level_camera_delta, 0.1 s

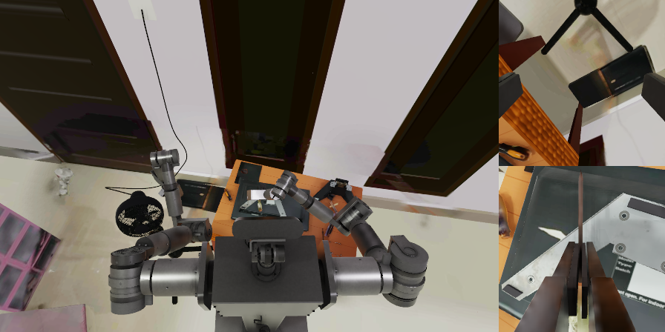R 20 1289 661, -24 88 42, 97 21 11, 2. L -385 1262 655, 1 100 -1, -73 2 68, 80. Camera 1380, -2 84 54, 100 2 0

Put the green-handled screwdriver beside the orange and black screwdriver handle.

R389488491509482504498 L500500500
